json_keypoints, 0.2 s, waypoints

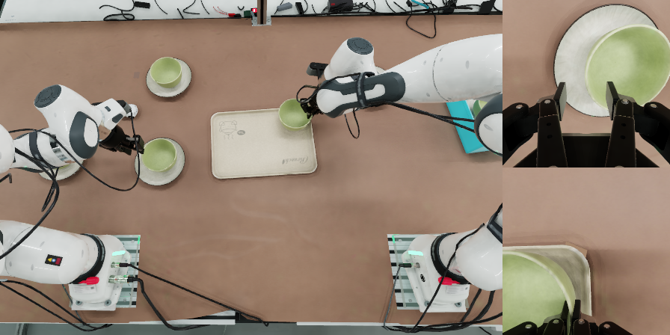R 492 -171 59, -2 21 -98, 0 -98 -21, 6. L 337 432 112, 0 -19 -98, -2 -98 19, 45. Camera -39 22 1038, 32 2 -95, 0 -100 -2
{"right": {"points": [494.1, -195.5, 176.3, 492.2, -157.7, 61.6, 492.1, -183.6, 56.2]}, "left": {"points": [336.5, 454.8, 230.3, 336.1, 400.1, 118.7, 337.4, 463.7, 106.3]}}

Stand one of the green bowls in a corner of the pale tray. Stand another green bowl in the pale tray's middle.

{"right": {"points": [494.1, -194.1, 174.7, 495.2, -161.3, 58.8, 495.0, -180.9, 55.0]}, "left": {"points": [344.0, 454.2, 221.3, 343.2, 398.9, 109.9, 344.1, 462.9, 97.2]}}
